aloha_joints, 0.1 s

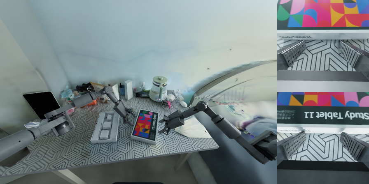R joints -74 72 81 -108 61 80 -37, 473 -161 24, 16 56 -81, 97 -26 0, 81. L joints 25 89 -48 -55 -82 73 59, 532 38 26, -15 -56 -82, -96 27 -1, 79. Torso joints 26. Base. Camera 55 0 650, 81 0 -58, 0 -100 0
[0.438, 1.555, -0.840, -0.963, -1.423, 1.281, 1.021, 0.98, -1.298, 1.257, 1.421, -1.877, 1.073, 1.404, -0.647, 1.00, 0.026, 0.000, 0.000, 0.000]

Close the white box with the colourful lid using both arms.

[0.439, 1.569, -0.835, -0.955, -1.417, 1.273, 1.021, 1.00, -1.292, 1.267, 1.410, -1.862, 1.058, 1.400, -0.649, 1.00, 0.026, 0.000, 0.000, 0.000]
